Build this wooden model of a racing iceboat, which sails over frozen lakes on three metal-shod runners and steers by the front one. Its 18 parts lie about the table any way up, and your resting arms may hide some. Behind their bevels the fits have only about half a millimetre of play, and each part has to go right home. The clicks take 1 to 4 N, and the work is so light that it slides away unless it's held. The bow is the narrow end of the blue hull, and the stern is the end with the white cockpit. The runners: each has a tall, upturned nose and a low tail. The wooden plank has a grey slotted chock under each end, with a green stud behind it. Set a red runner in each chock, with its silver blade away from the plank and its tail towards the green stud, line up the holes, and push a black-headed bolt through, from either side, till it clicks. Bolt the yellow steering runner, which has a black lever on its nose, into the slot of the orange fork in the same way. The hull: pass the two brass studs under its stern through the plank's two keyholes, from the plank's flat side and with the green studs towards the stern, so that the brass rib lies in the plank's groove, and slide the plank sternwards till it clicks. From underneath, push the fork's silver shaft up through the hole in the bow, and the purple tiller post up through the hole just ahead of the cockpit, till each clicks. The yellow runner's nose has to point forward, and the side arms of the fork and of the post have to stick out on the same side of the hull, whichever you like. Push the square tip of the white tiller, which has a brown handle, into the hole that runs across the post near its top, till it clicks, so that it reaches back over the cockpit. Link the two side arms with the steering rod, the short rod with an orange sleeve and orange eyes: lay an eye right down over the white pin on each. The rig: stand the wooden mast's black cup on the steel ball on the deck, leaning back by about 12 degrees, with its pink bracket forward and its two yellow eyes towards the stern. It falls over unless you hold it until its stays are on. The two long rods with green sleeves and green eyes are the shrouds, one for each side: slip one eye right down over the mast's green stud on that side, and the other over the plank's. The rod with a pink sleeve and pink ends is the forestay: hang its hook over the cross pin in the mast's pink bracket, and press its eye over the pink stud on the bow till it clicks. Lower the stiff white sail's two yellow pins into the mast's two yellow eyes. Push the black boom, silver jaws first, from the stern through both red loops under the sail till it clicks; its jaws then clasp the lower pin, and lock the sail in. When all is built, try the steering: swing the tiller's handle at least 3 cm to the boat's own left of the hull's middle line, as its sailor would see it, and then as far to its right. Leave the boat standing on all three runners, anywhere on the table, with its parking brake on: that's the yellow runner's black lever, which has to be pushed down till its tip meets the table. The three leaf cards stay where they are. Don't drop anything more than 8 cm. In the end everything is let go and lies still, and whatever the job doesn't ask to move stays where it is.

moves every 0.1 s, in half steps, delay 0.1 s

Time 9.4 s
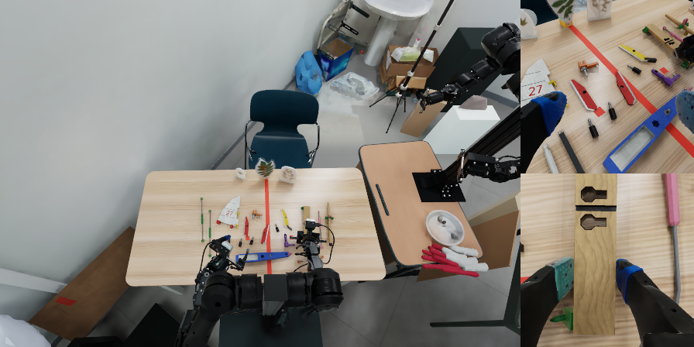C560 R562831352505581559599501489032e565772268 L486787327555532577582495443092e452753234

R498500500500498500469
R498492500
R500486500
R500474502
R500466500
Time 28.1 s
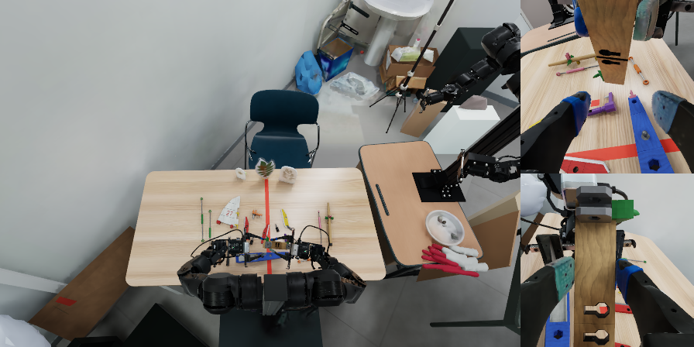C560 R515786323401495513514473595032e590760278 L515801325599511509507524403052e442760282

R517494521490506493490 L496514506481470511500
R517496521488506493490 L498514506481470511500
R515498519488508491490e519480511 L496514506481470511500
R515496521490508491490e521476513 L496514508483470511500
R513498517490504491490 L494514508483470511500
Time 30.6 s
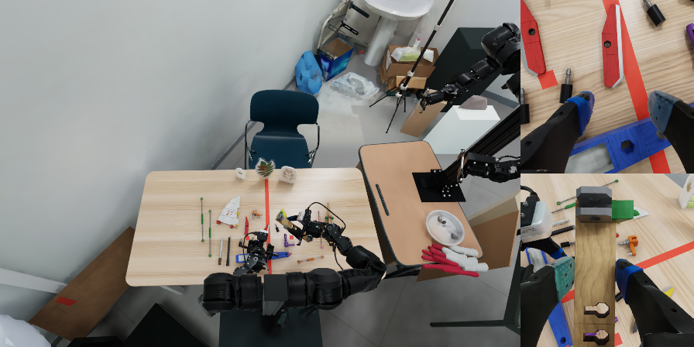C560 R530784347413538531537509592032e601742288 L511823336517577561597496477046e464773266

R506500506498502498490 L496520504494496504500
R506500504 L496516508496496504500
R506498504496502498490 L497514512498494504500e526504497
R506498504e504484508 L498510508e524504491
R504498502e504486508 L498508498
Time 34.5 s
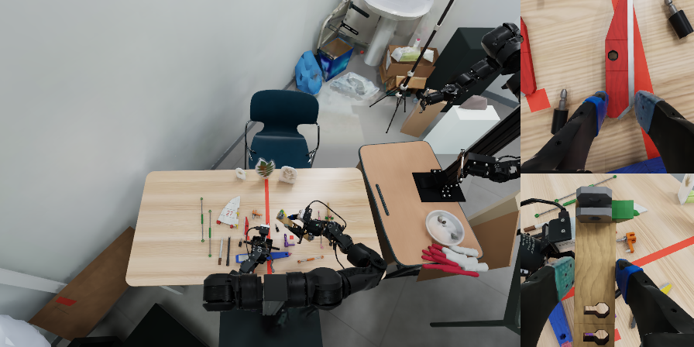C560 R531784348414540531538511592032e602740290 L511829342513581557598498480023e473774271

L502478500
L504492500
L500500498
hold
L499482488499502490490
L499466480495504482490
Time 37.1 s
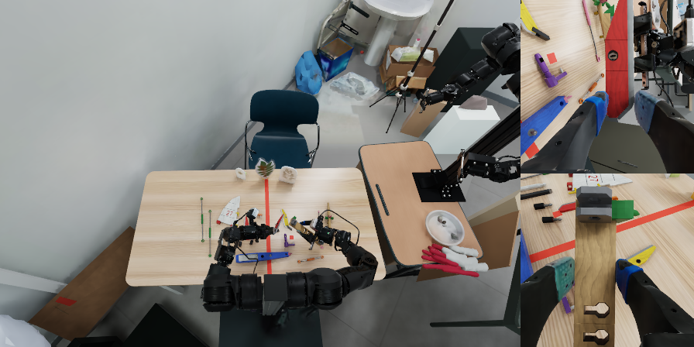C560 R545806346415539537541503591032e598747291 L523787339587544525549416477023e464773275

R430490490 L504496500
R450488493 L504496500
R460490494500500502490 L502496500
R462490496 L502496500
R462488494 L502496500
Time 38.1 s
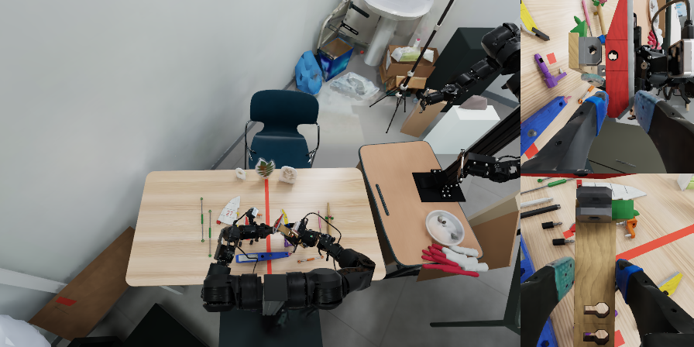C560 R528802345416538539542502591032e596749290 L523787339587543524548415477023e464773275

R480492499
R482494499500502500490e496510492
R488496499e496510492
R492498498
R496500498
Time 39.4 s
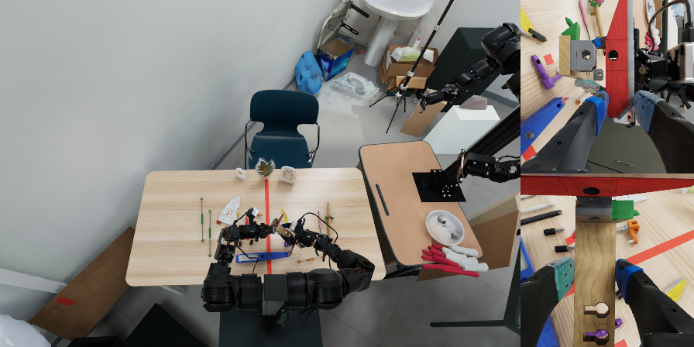C560 R526801345416538540543502590032e596750289 L524786339588540524545414477023e464773275

L498506500
hold
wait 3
L498504498
L498506498
L498504498
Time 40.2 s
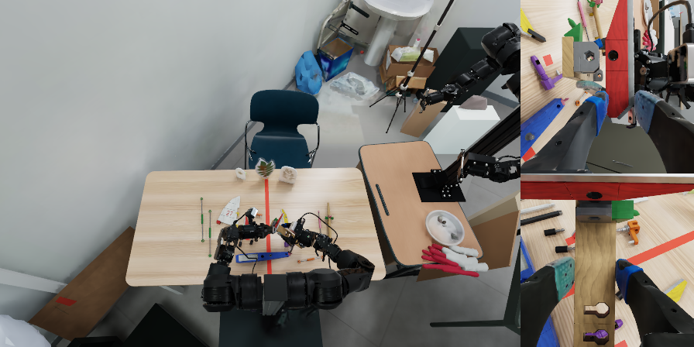C560 R525801345416537540543502590032e596750289 L523787339589540524545414477023e464773275

hold
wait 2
L498504500
L496508502
L494510502
L494510502
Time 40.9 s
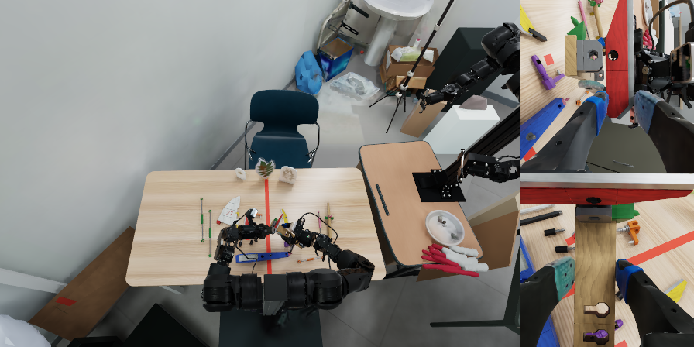C560 R525801345416537540543502590032e596750289 L523788339589539524544413477023e465773275

L492510502e510502499
L492512504e512502499
L492514504
L492516504
L496510502
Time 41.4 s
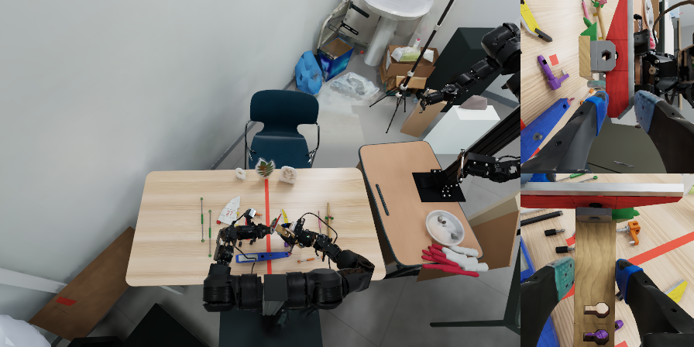C560 R525801345416537539543502590032e596750289 L521790340589539524544413477023e466773274

L498506502
hold
hold
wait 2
L498502500500500500514
L498500500500500500512
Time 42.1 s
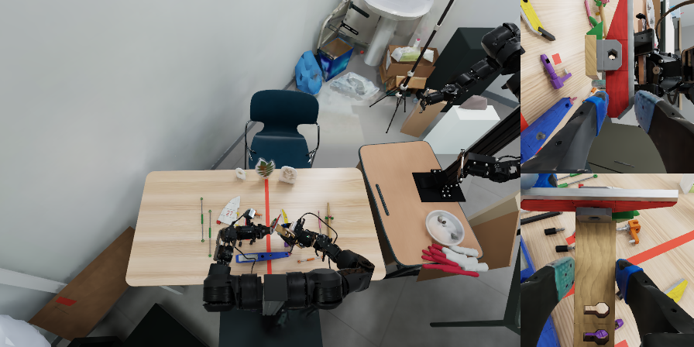C560 R525801345416538539543502590032e596750289 L521791340589539524544413477024e465773274

L500500500500500500510
hold
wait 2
L472490493
L445480485500500504500
L439480487
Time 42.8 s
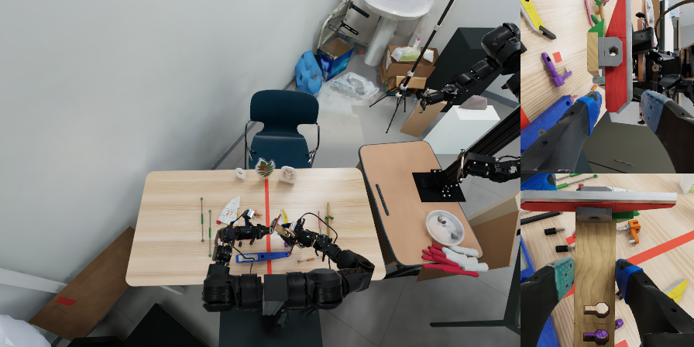C560 R525801345416538539543502590032e596750289 L516790339589540524545414477034e464773273

L461504488507500516500
L473530489510498531500
L479540487510498535500
L483540485510500533500
L481542487510500535500
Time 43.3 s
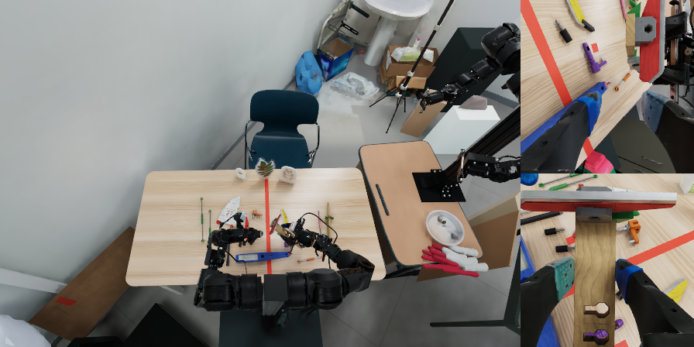C560 R525801345416538539543502590032e596750289 L507796337576558529564429472034e458771269

L481542487510500535500
L483540487510500535500
L483540485510500535500
L483540485510500533500
L483542485508498532500
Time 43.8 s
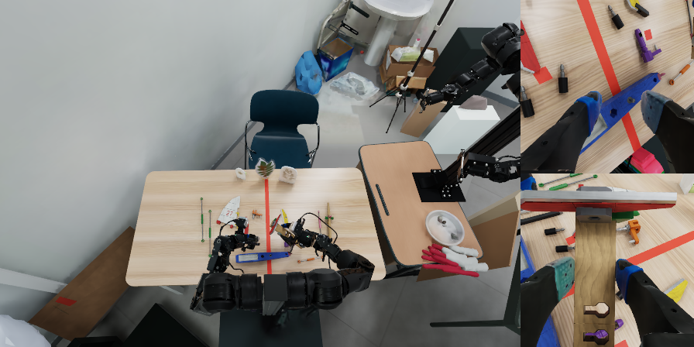C560 R525801345416538539543502590032e597749289 L501808335554576537584456468034e456770264

R499486486493496488490 L483542485508498534500
R497470472485492475490 L483540485510500533500
R494454468485488473490 L485540485510500533500
R492450470487488473490 L483542485508500534500
R494454468487490473490 L492552496507500526500
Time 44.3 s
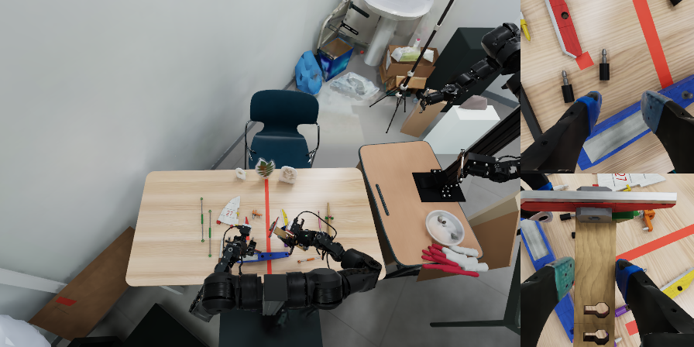C560 R524796338423558528538505592032e600744289 L494818333526585546594489467034e457770261

R494454468487490473490 L500564506505500520500
R494454468488488471490 L502544504499500510500
R494454470488488471490 L502514502
R495470484493494484490 L502500504
R495474486495494486490 L502498502
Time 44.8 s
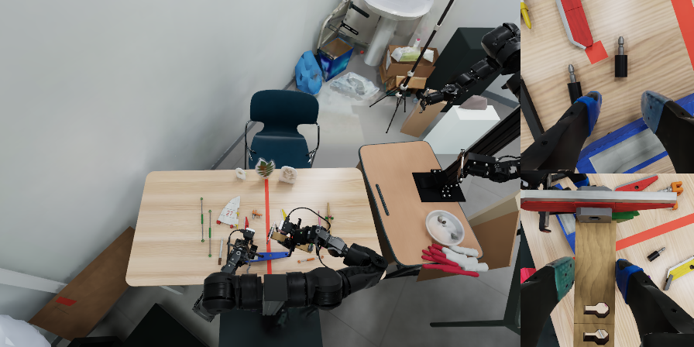C560 R523787330437576515533508594032e602738292 L494827333518586547594498467034e459771262

R497476480491494481490 L502496502
R491470479493492486490 L502498502
R495480490496496492490
R496484492496496492490
R499486490497496490490 L502498502
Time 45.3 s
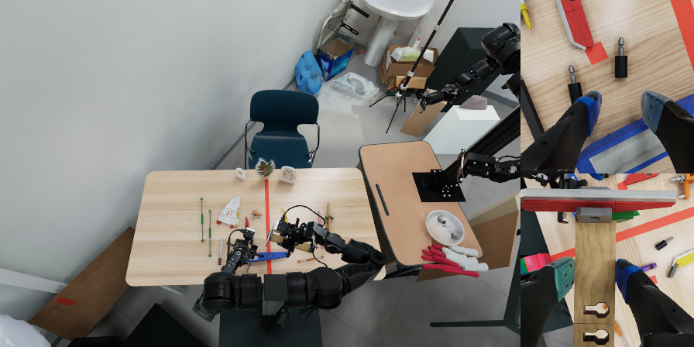C560 R524783326447585507531511594032e600738295 L494827333518586547594498467034e459771262

R494484492496496492490 L502498502
R497486490496496492490
R497486490496496494490e489510511
R497486490496496492490e489510511
R496490492496498494490
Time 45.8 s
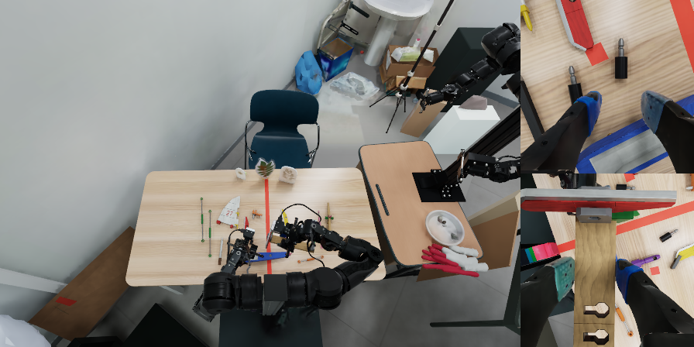C560 R523780324454589503530512595032e599738298 L494827333518586547594498467034e459771262

R496494494
hold
hold
hold
L504512506500504500500
L507524512500510502500
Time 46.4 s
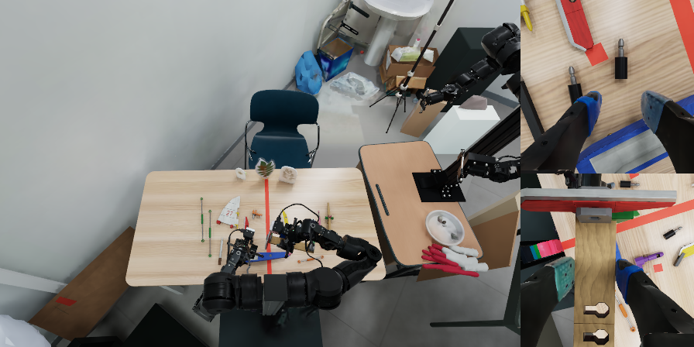C560 R523780323455589502529513595032e598739299 L494827334519586548594498466034e459771263

L509532515498512502500
L509534515498512502500
L505530512498506502500
L504524508
L504516504
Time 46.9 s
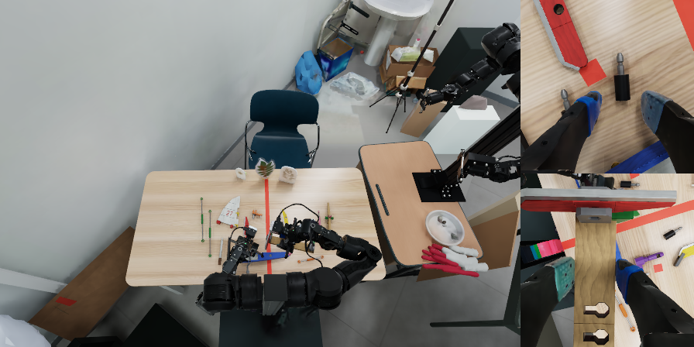C560 R523779323455589502529513595032e598739299 L496834338521586546592499460034e461772267

L504512502
L502506500
hold
L500502498500502500466
L500502498500502500466
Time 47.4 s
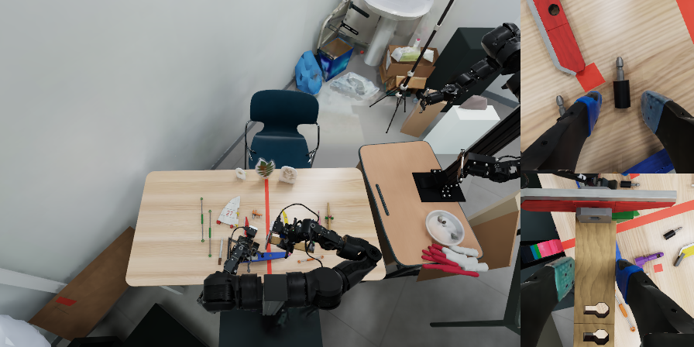C560 R523779323455589502529513595032e598739299 L496835338522586546592498460021e462772268

L498502498500502500480
L498502498500500502488
L498502498500500502488
L498504496500500502488
L498496496
L498488498
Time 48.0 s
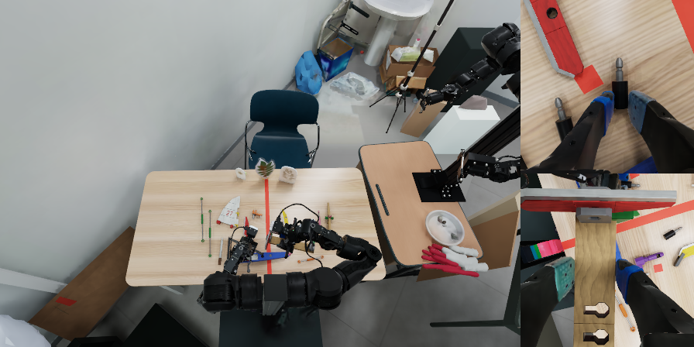C560 R523779323455589502529513595032e598739299 L497835338522586546592498460012e462772268

L498476498
L496470498
L496468498
L496466498
L496480498
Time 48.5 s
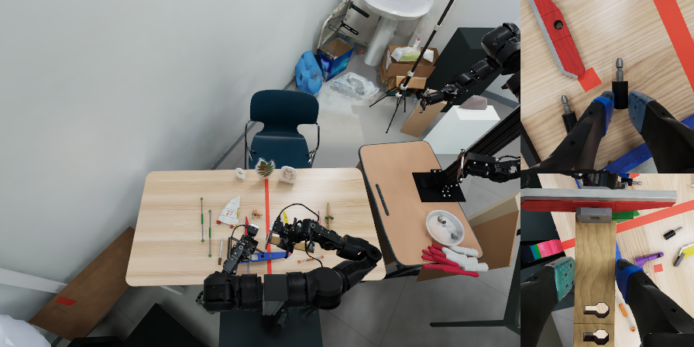C560 R523779323455589502529513595032e598739299 L497827338522586546591499459012e461772268

L496494498
L496502496
L496502496
L496502496
L496502496
L496502496
L496502498
hold
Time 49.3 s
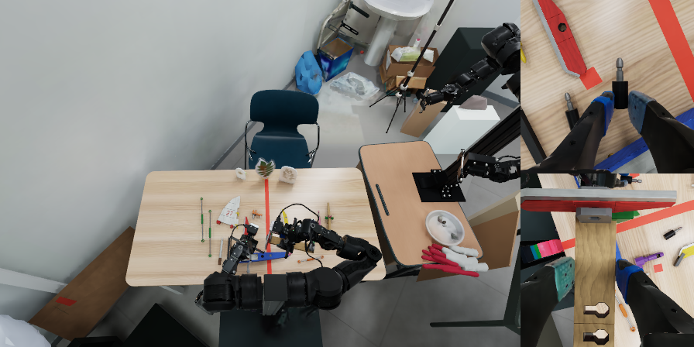C560 R523779323455589502529513595032e598739299 L497826338522586546591499459012e459771267

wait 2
L492480498506508502490
L488458497514516505490
L486458497520522509490
L490468497524524509490
L490476493526526509490
L493478490524528509490
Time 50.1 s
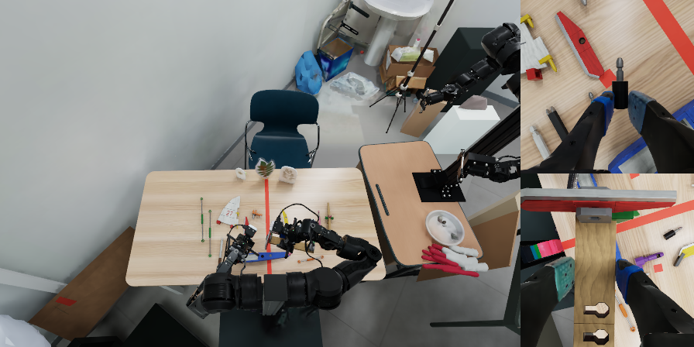C560 R523779323455589502529513595032e598739299 L493818338524579557583514446012e452768263

L495476488523526511490
L495476490523526511490
L499476486522528509490
L497476488524528509490
L501476488524526509490
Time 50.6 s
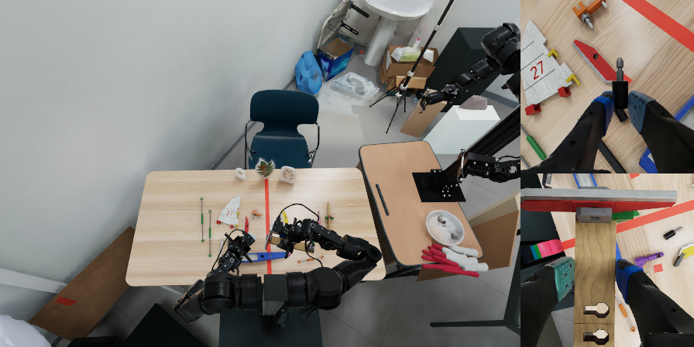C560 R523779323455589502529513595032e598739299 L490811337532567567566535434012e443761259

L501478486522526509490
L503476484524526509490
L501476486523526511490
L505478484522526509490
L505476486524526509490
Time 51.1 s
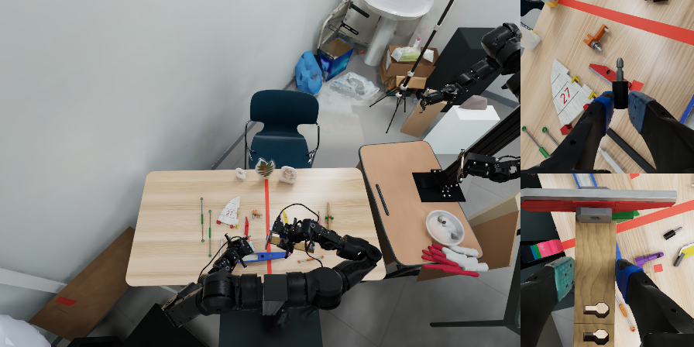C560 R523779323455589502529513595032e598739299 L490804334542556572546555430012e436754258

L505476484523526511490
L507476482521526511490
L509476482522526509490
L509474482524526509490
L509476482524526509490
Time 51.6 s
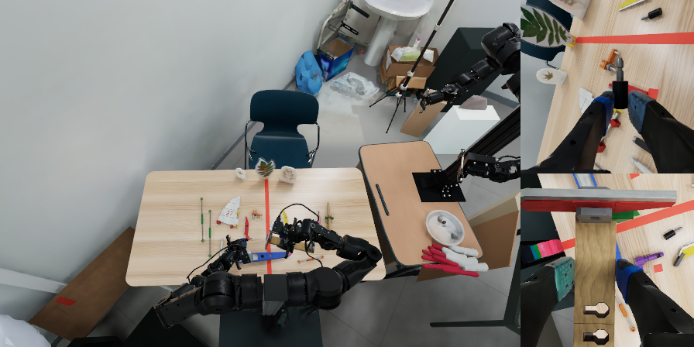C560 R523779323455589502529513595032e598739299 L491797331553545572524573437012e432749258

L513476483522526509490
L535478486516518507490
L557480489508510502490
L544486492502506498490
L518492499
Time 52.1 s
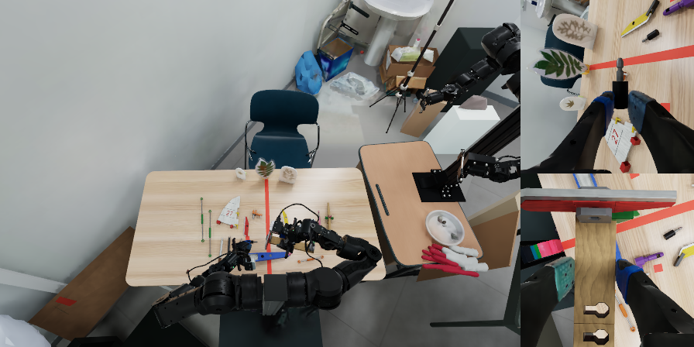C560 R523779323455589502529513595032e597739300 L499792328561539569513581443012e431747258

R494522502502488500490 Le506506494
R490538503504478498490 Le506506492
R492544502500480496490
R494528500498490498490
R496524500500492498490
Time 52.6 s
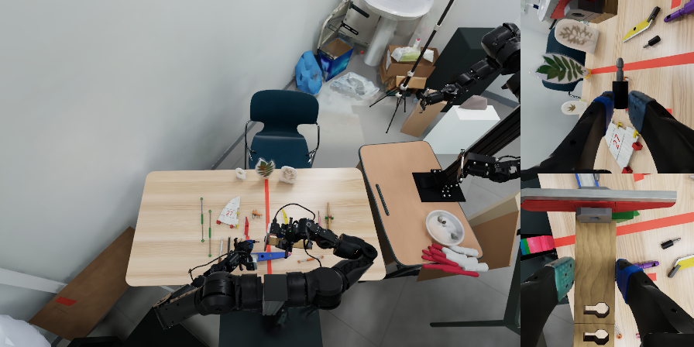C560 R521785324456590498517510598032e595741301 L499792328561539569512581443012e432749257

R496524500502490498490
R496526498500490498490
R496522500500492500490
R496520500500492500490
R498520500500492498490
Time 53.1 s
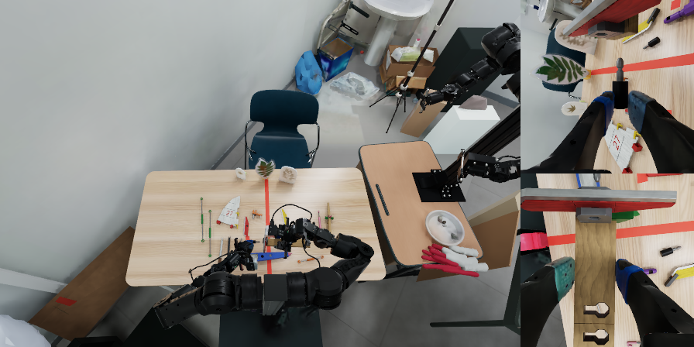C560 R520789325456590497509508599032e593743302 L500792328561539569512582443012e432749257

R498520498498494498490
R498518498498494498490
R498512498
R500506498
R502504498
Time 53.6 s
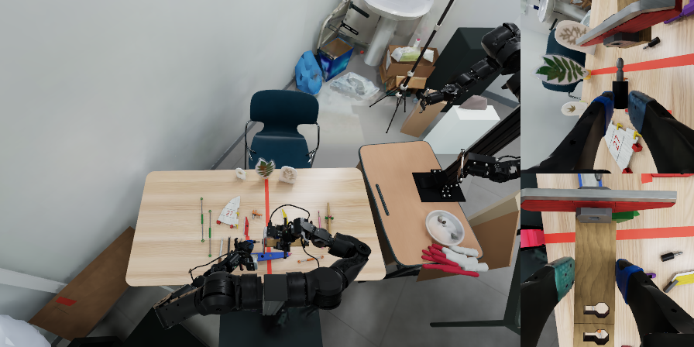C560 R519792324458590495505508600032e592744303 L500792328561539569512582443012e432749257

R502504498
R502504498
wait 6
L506498498500500494490
L512496499501502488490
L508500498500502492490
hold
